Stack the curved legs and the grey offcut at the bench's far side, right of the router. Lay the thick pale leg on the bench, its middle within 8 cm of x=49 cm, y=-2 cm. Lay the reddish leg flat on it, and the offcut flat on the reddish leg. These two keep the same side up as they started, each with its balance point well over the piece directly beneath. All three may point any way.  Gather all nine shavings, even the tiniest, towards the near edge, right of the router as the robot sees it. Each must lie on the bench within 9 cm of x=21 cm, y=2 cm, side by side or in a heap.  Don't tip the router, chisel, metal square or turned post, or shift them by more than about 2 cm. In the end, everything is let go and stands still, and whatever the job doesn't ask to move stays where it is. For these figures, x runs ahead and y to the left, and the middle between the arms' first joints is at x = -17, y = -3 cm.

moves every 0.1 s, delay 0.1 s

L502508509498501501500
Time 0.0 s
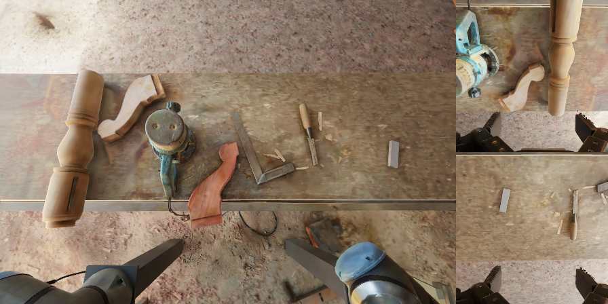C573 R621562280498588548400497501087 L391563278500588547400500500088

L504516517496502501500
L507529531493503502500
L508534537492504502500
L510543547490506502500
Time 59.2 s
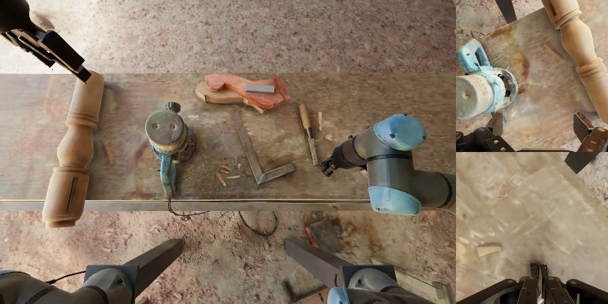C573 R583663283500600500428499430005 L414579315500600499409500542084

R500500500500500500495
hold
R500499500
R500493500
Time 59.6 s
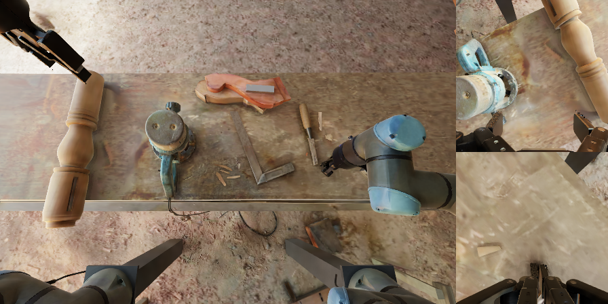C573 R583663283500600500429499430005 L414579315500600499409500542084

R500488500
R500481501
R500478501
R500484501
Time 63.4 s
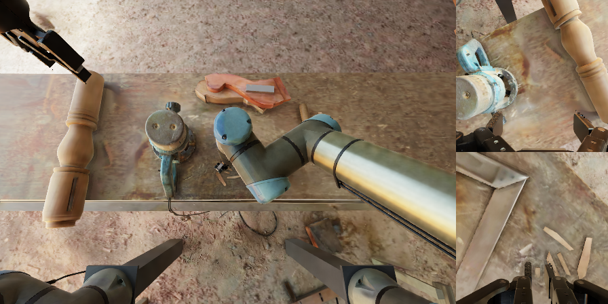C573 R499658286500600500428500430018 L414579315500600499409500542084

R551479514500512500500
R559485516500518500500
R568492519500523500505
R568495519500523500505
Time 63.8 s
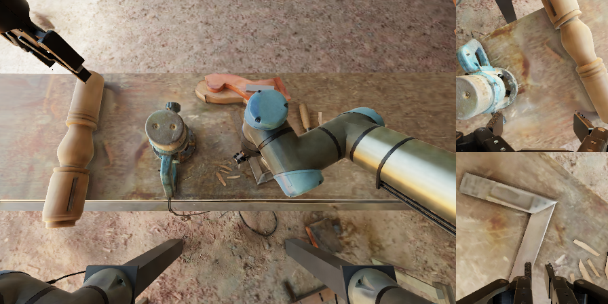C573 R517651291500600500418500442018 L414579315500600499409500542084

R569498519500524500510
R569499519500524500505
R570499520500524500510
R570499519500523500505
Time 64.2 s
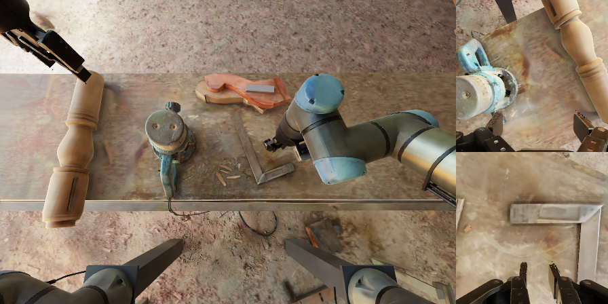C573 R541650298500600500405499469028 L414579315500600499409500542084

R570500520500523500509
R569501519500523500505
R568502519500523500509
R567502518500523500505
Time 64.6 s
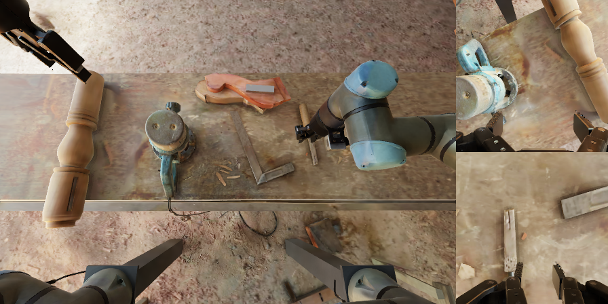C573 R566650305499600500400499497038 L414579315500600499409500542084

R559504516500520500506
R552507514499518500500
R536511511500512500500
R526515508500508500500
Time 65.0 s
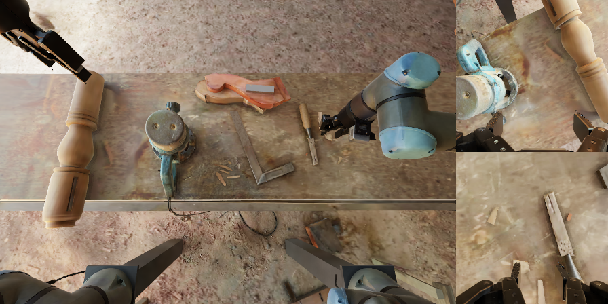C573 R587651310499600500402499521044 L414579315500600499409500542084

R511511503
R505506500
hold
hold
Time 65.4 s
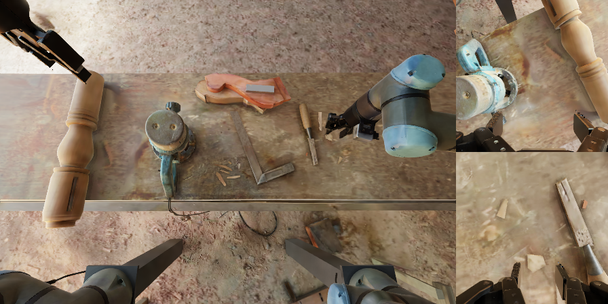C573 R591654312499600500403499526044 L414579315500600499409500542084

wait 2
R499509500
R499518500500499500500
R499521500
R499518500
R499512500
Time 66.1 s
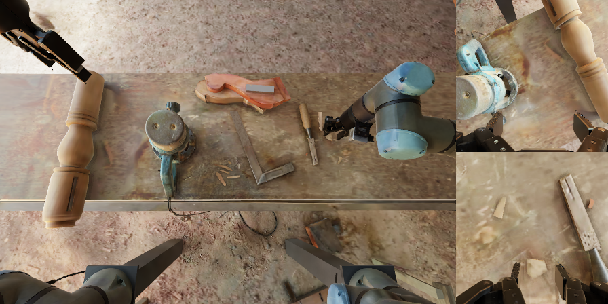C573 R591660312499600500403499525044 L414579315500600499409500542084

R500510500
R500506500
R500506500
R500503500
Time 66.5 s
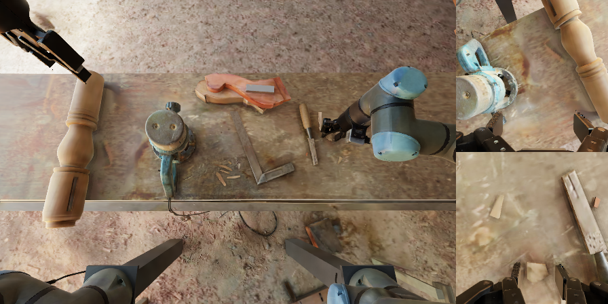C573 R591663312499600500403499525044 L414579315500600499409500542084

R499502500
hold
hold
R500501501500500500460
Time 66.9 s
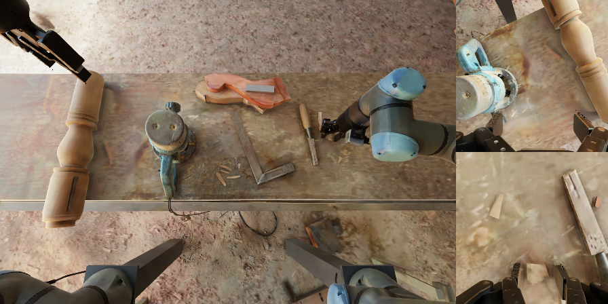C573 R591663312499600500403499525044 L414579315500600499409500542084

R500501501500500500460
R500501501500500500460
R499500500500500500475
R500500500500500500475
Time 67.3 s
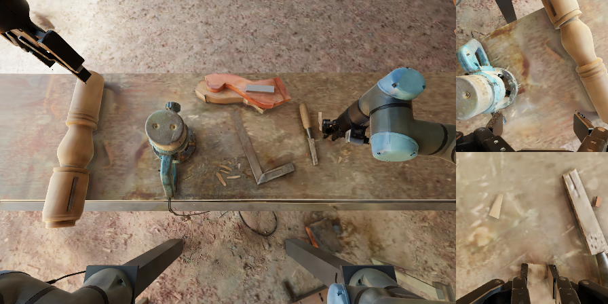C573 R591663312499600500403499525026 L414579315500600499409500542084

R500500500500499500475
R500499500
hold
R500493500
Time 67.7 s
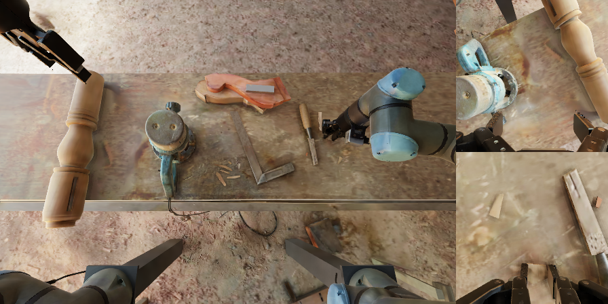C573 R591663312499600500403499524026 L414579315500600499409500542084

R500488500
R500480501
R500477501
R500483501
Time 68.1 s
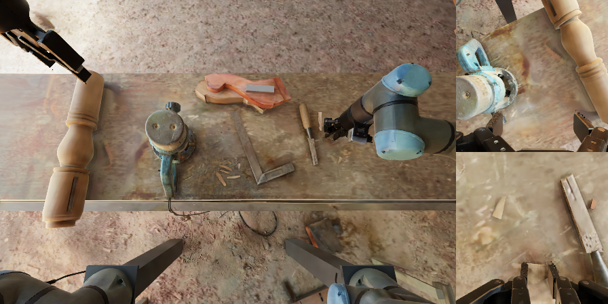C573 R591659312499600500403499524026 L414579315500600499409500542084

R500492501
hold
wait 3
R492490497
R485481494
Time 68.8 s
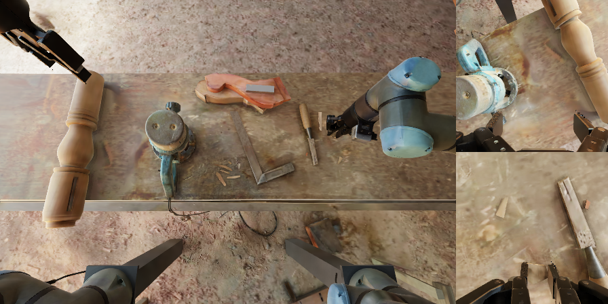C573 R591656312499600500403499524026 L414579315500600499409500542084

R466479487
R454486483
R439494476
R435497474
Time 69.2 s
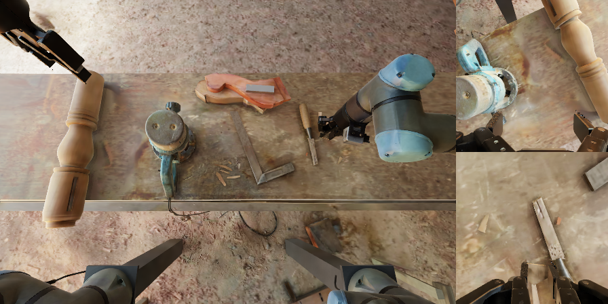C573 R579650307499600500403499524026 L414579315500600499409500542084

R431499472
R431500473
R431502473
R431503473
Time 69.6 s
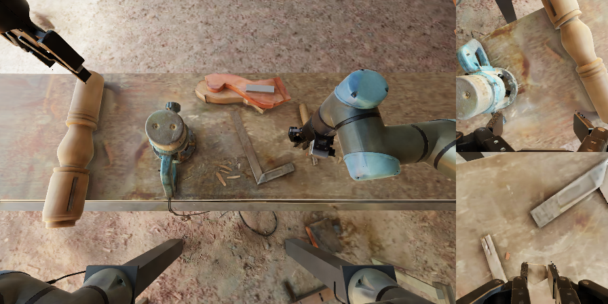C573 R554650298499600500403499524026 L414579315500600499409500542084

R431503474
R431502473
R430502473
R431503473
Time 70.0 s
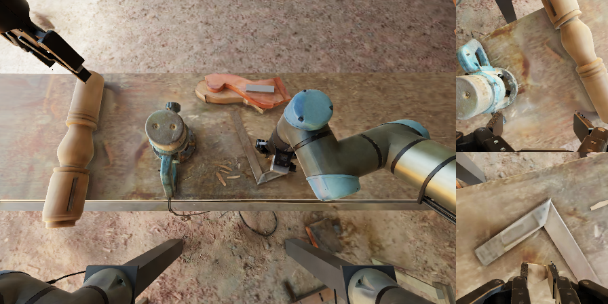C573 R529651288499600500403499524026 L414579315500600499409500542084

R431504473
R432504473
R433507473
R435509474
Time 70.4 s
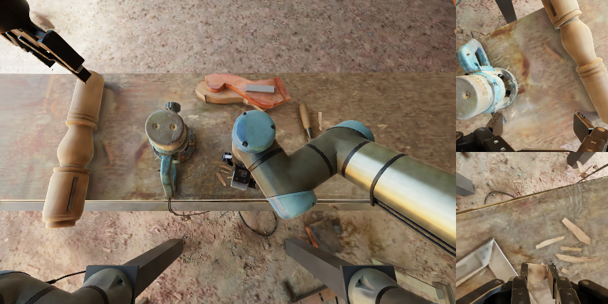C573 R504652278499600500403499524026 L414579315500600499409500542084

R444514478
R452516482
R470519488
R481519493
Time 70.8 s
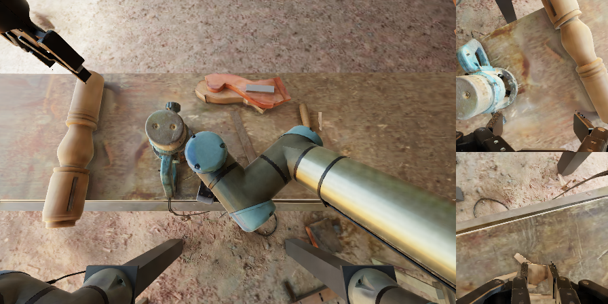C573 R485657271499600500403499524026 L414579315500600499409500542084

R494516497
R497514499
R500507500500500499514
R501504500500500499513
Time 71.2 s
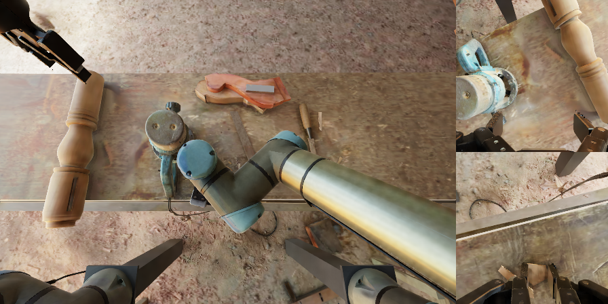C573 R481662269499600500403499524026 L414579315500600499409500542084

R501500500500500500513
R500500500500500500505
hold
hold
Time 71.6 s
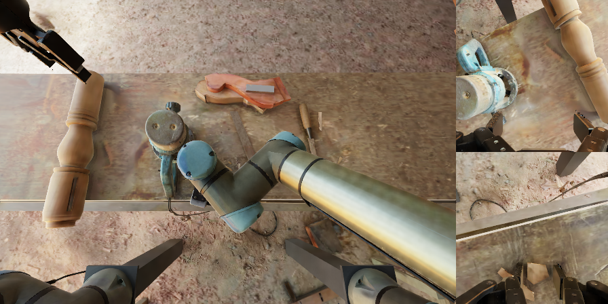C573 R481662269500600500403500524039 L414579315500600499409500542084

hold
hold
R503489500
R505478500
R522470504500501500500
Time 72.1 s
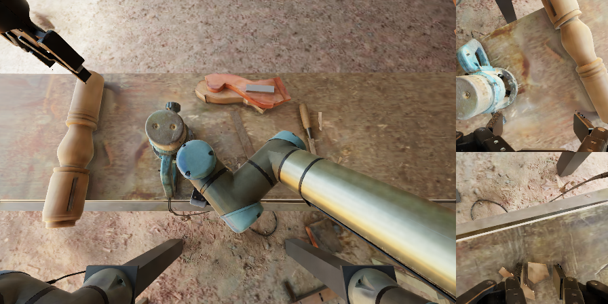C573 R482659269500600500403500524039 L414579315500600499409500542084

R537471508500502500500
R559478511500504500500
R567484512500506500500
R575492513500507500500
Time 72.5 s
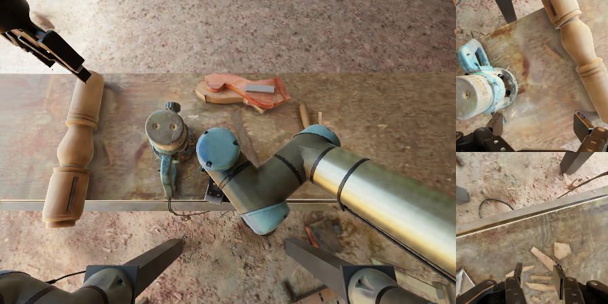C573 R496652271500600499404500527039 L414579315500600499409500542084

R574495514500507501500
R576498514501506501500
R575498513501507501500
R575498513500507500495
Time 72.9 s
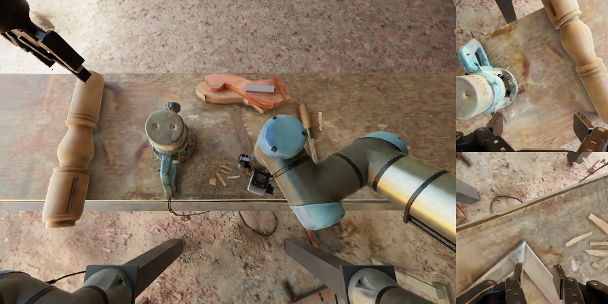C573 R523650276500600500406500535039 L414579315500600499409500542084

R576499513500507500495
R576499513500506500493
R576500513501506500500
R575499514500507500500
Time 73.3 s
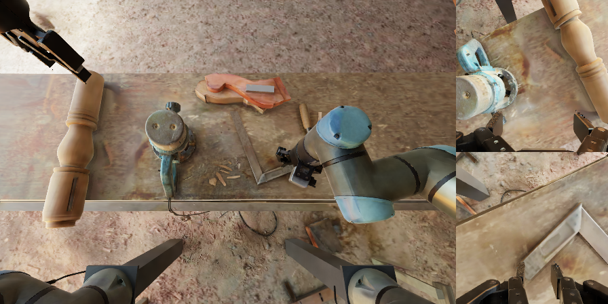C573 R550650281500600500410500543033 L414579315500600499409500542084

R576500513500507500500
R575500512500507500500
R574502511500506500500
R566504511500506500500
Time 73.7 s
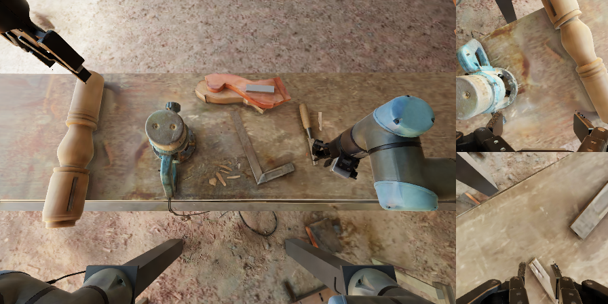C573 R577650285500600500414500550031 L414579315500600499409500542084

R559505510500505500500
R542511507500504500500
R530515505
R513512502
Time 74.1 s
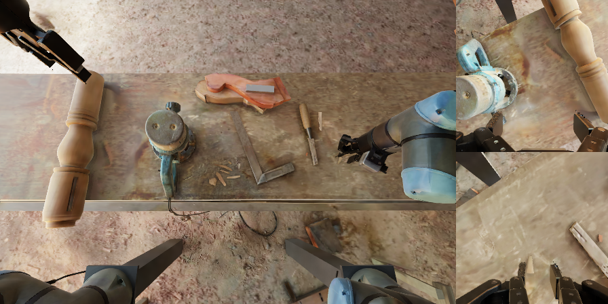C573 R596652289500600500417500555031 L414579315500600499409500542084

R506505500
hold
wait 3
R501508500500499500500
R500517501500498500500
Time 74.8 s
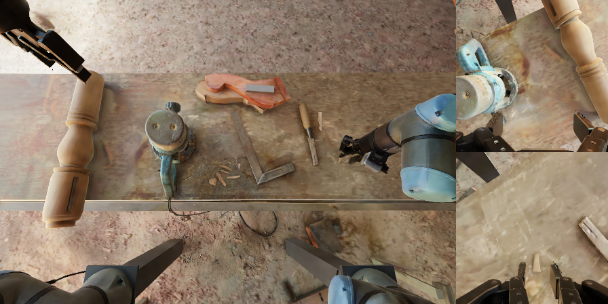C573 R598655289500600500417500555031 L414579315500600499409500542084

R500521501
R500517500
R500512500
R500510500
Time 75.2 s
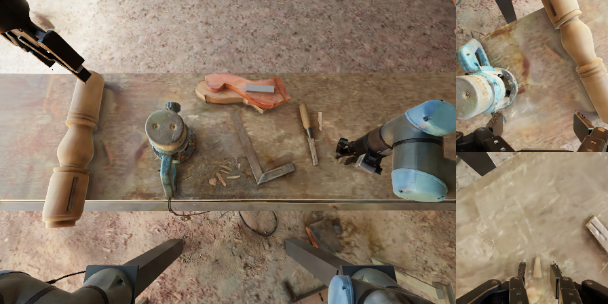C573 R599661289500600500416500554031 L414579315500600499409500542084

R500507500
R500505499
R500503499
hold
